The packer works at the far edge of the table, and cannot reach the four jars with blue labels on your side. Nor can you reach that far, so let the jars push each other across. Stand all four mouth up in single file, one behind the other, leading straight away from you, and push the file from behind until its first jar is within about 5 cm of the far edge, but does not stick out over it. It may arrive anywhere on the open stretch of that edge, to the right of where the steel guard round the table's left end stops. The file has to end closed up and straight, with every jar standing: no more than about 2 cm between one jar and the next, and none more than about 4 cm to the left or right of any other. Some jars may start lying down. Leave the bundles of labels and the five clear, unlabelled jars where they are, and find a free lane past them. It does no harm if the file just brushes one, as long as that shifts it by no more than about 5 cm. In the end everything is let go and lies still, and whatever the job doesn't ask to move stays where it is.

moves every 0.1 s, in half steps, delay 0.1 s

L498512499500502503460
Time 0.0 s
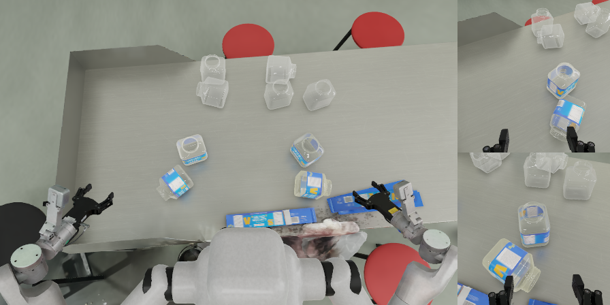C571 R615748302463557573590502544070e610740187 L401719294528556578594500466070e406719178

L497522498499502504460
L492552494500506510471
L489576492501510516490
L490604487498512519500e530528480
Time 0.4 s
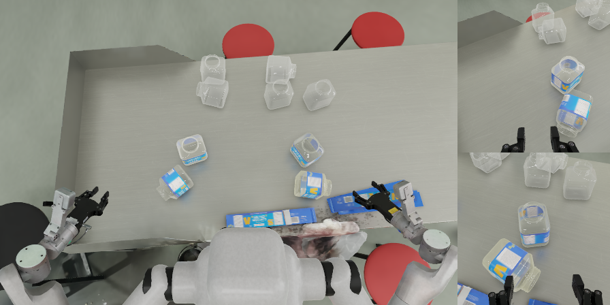C571 R615748302463557573590502544070e610740187 L400726294527557578593507463030e408720176

L490620487499514522500e533534483
L500622493502516521500
L505622496500516523500
L519618504501516526500
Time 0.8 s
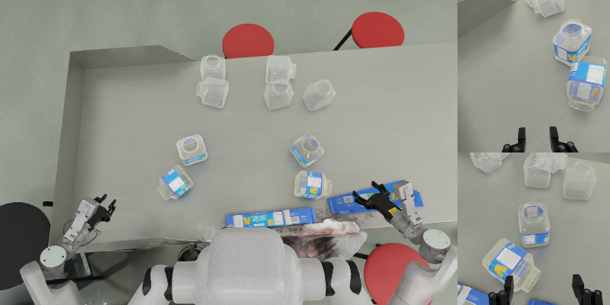C571 R615748302463557573590502544070e610740187 L397750292523562575585524454029e414725173

L528616509501516526500e517528498
L550608517499518527500e509532504
L560596530502518527500
L572584534502520524500
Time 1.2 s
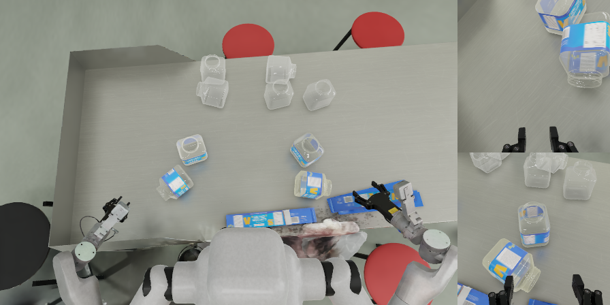C571 R615748302463557573590502544070e610740187 L402774295517566573572543445029e416728173

L573576536500518523500
L564556531500516517500
L556544525500512513500
L535528517500508510500e486514519
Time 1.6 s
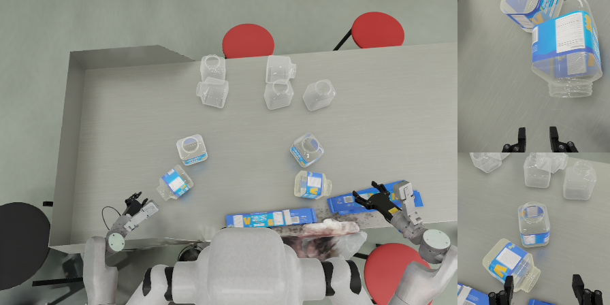C571 R615748302463557573590502544070e610740187 L414788302513568572557554438029e411729176

L528518509499506504500e493512512
L511506508
L505500504
hold
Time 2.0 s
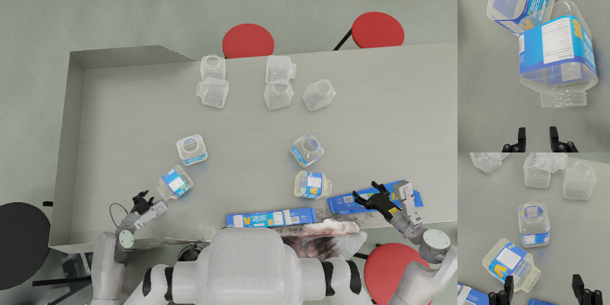C571 R615748302463557573590502544070e610740187 L418791304513569571554556436029e409731179

hold
L500506503
L499514504
L499530512
L501540518
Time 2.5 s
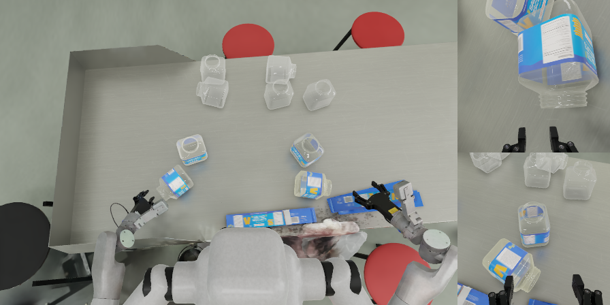C571 R615748302463557573590502544070e610740187 L418793304513569571554556437029e408732180

L511540526500498500500
L517536530
L521526531
L518518529
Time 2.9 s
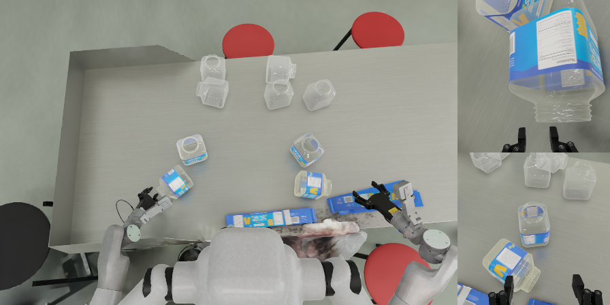C571 R615748302463557573590502544070e610740187 L420801309512569572554556437029e405735186

L516512525
L513510522
L508506516
L506502509
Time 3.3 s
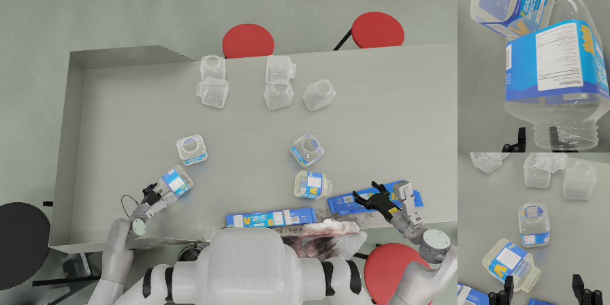C571 R615748302463557573590502544070e610740187 L423803314512569571554556437029e402738191

L502502504500500500471
L499502502500500500471
L497500500500500500484
L500500500500500500491
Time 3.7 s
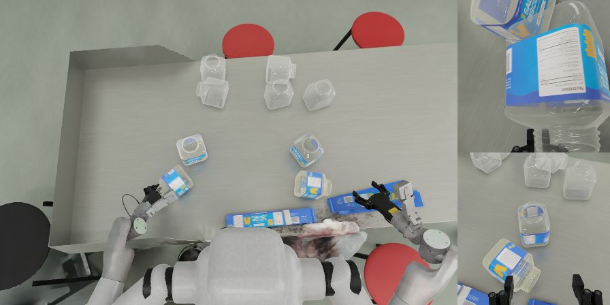C571 R615748302463557573590502544070e610740187 L424803315512569572554556437009e402739192

L500502500500500500491
L498502499500500500491
L498490499
L498476499
L500446500499502502492
L503420500
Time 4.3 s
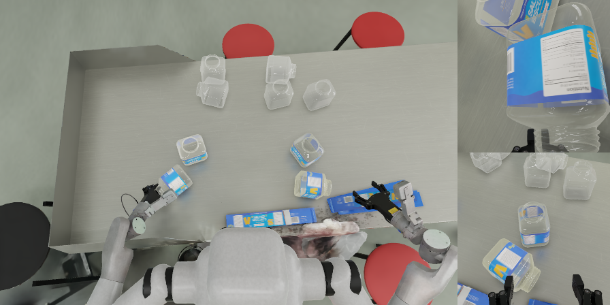C571 R615748302463557573590502544070e610740187 L423801315512569572554556437008e402739192

L511408508514516505492
L519414514524526508492
L528432519536530509492
L541440526546532509492
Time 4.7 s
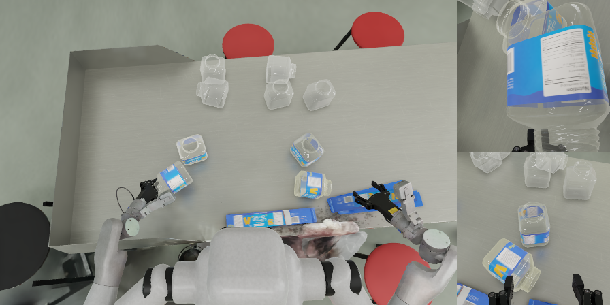C571 R615748302463557573590502544070e610740187 L427782317520560577543566438008e402735189

L547456528550528510492
L550464530555524514492
L551472531549518515492
L550478530542512514492e491522528
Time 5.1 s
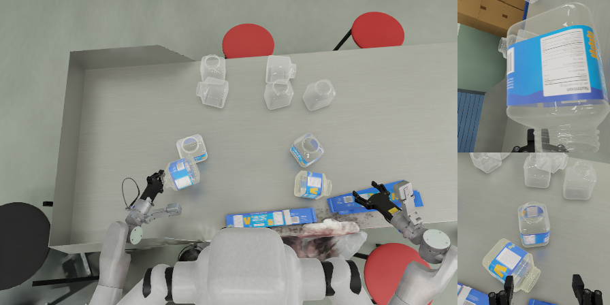C571 R615748302463557573590502544070e610740187 L436772324532530590523589461008e404737188

L537482523530508510492e491516526
L526492515515506506492
L513494510508502503492
L505496504
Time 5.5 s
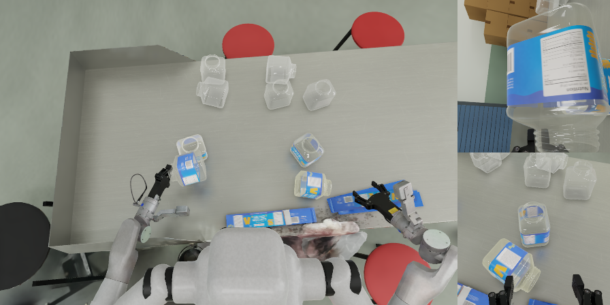C571 R615748302463557573590502544070e610740187 L443770328535516592515596478008e403741192

hold
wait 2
L510494507506502499493
L519490514510502500493
L543486530516504502493
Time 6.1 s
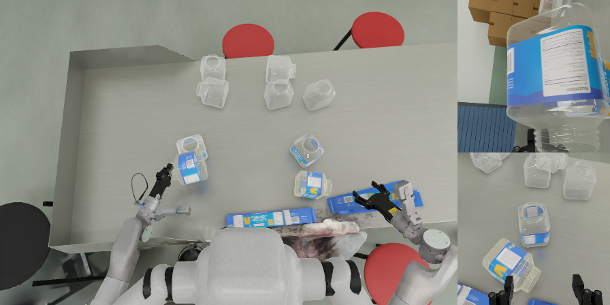C571 R615748302463557573590502544070e610740187 L444769329535513593515597481008e403743194

L562482544522508504493
L581480559524510515493
L591478569522510524493
L597476571517512530493
